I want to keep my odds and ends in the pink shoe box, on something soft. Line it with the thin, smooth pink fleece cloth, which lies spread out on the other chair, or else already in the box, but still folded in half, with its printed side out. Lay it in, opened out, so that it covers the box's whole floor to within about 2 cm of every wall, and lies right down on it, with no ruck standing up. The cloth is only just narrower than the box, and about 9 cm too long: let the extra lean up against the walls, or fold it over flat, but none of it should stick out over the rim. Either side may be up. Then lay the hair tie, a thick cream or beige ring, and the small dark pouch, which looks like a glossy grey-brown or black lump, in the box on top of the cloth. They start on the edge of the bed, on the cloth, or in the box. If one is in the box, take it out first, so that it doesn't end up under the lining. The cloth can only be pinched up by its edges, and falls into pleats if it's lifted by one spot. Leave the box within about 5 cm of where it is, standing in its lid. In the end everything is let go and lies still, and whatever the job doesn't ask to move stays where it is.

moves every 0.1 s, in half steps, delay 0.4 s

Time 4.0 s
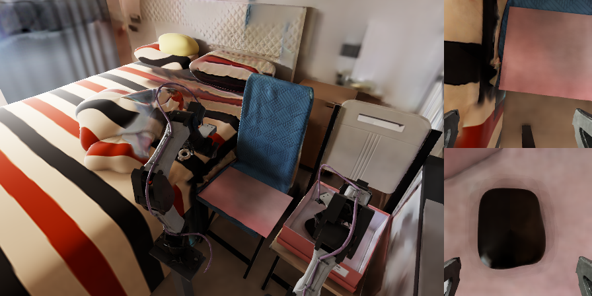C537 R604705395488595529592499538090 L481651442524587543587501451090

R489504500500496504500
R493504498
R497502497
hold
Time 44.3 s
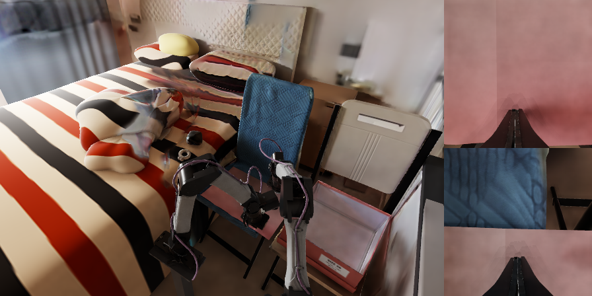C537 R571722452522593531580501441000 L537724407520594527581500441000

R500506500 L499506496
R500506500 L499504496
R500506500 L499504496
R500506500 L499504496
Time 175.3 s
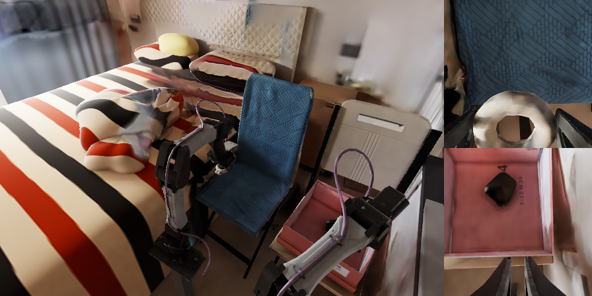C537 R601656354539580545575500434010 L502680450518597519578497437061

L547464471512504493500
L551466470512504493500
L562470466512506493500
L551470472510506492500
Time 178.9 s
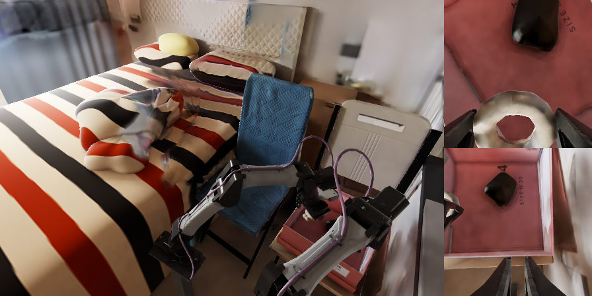C537 R601656354539580545575500434010 L591691396540591512534498406061

L514528492501506504500
L510528498500504504500
L513540501498504505500
L513530501
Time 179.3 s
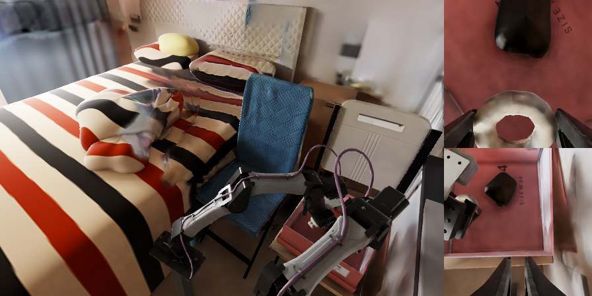C537 R601656354539580545575500434010 L596698393538592511532498405061

L510528503501504502500
L513514506
L517512506500502496500
L513512506
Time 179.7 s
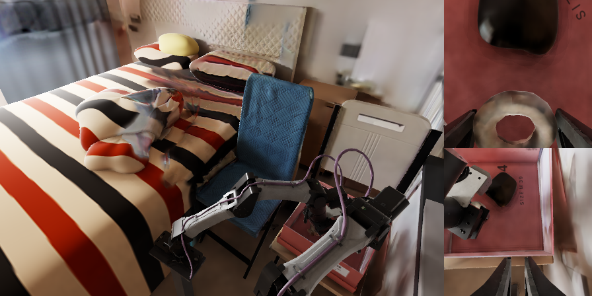C537 R601656354539580545575500434010 L597711392531595509531500405061

L510514505
L513504506502502495500
L513496506502502493500
L513496506502502493500
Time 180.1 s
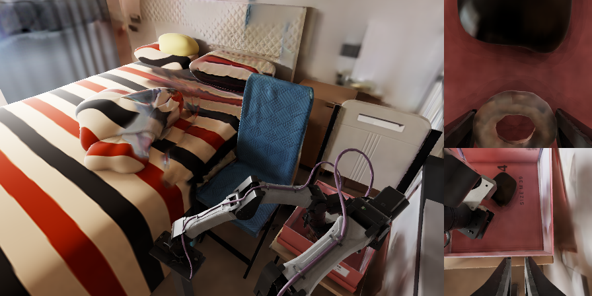C537 R601656354539580545575500434010 L597718391528596509530500405061

L508500505
L508500505
L508504505
L507506506
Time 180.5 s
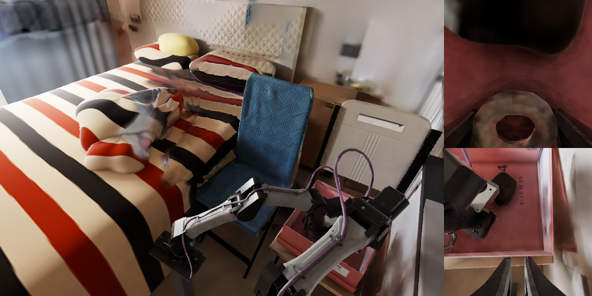C537 R601656354539580545575500434010 L598723391528596508530500405061

L507504506
L504502505
L502502506
L502500506
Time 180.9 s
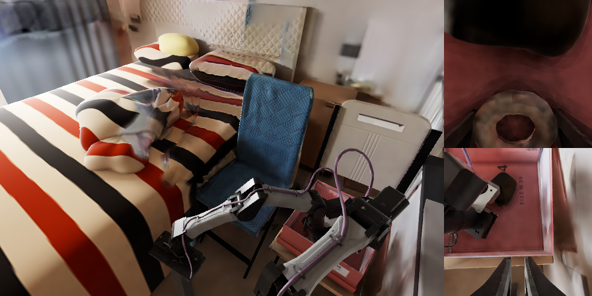C537 R601656354539580545575500434010 L598724391528595508530499405061

L502500506
L502500506
L502500506
L502500506
L502502506500502500518
L502500506500502500518
L500502504501502502512
L496502506
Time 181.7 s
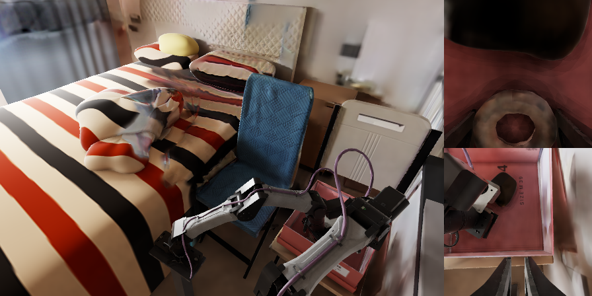C537 R601656354539580545575500434010 L599724392529595509530499405061

L496502506
L495500504
L494454500
L490408497
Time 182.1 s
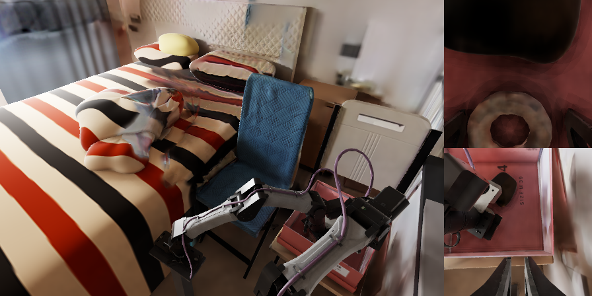C537 R601656354539580545575500434010 L600724391531595508530498405078

L486366497502500495500
L483334496504500488500
L473320497507500480500
L485334501508500476500
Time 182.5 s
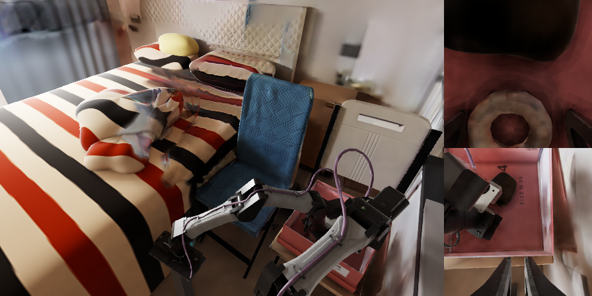C537 R601656354539580545575500434010 L599723391529595507529499404078

L495360504507500474500
L493356503508500471500
L466360500508498471500
L442338501509498467500
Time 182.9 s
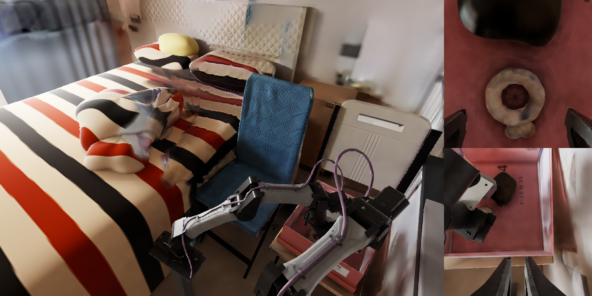C537 R601656354539580545575500434010 L596711391528596508529500404078

L460344501508500465500
L460334502509500458500
L444352504509500462500
L446396504507500474500
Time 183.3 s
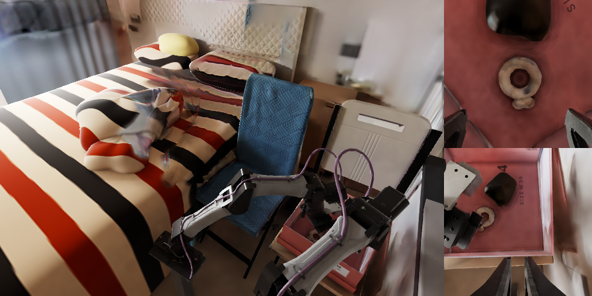C537 R601656354539580545575500434010 L591700391531595510529500404078

L475410503505498474500
L505428502506498476500
L508448503504498481500
L504452505504498483500
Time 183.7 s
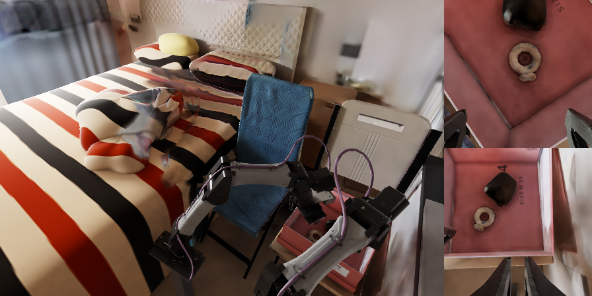C537 R601656354539580545575500434010 L580684390540591512528500404078

L503452503502498484500
L501454502502498484500
L501456502501500487500
L501470502501500491500
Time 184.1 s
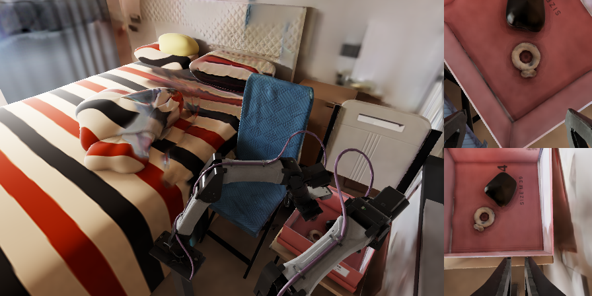C537 R601656354539580545575500434010 L579680391543589513528500404078

L503490501
L502504499
L502506499
L502506499
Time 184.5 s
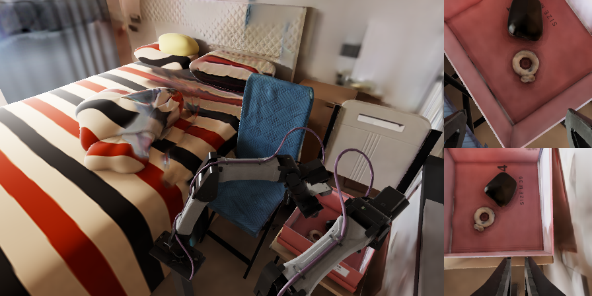C537 R601656354539580545575500434010 L579675391548587514529499404078

L502506499
L502506499
L502506499
L503506501
L503506501
L502504499
L502504499
L502506499
L502504499
L500504500
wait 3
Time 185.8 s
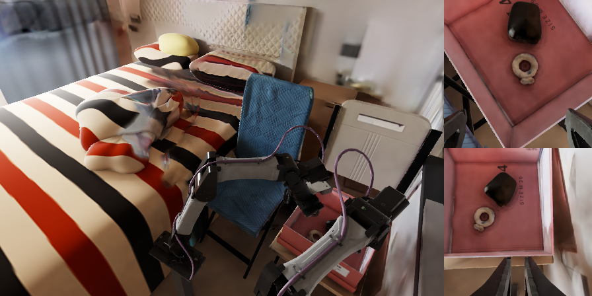C537 R601656354539580545575500434010 L579673391549586514529499404078

hold
hold
hold
hold
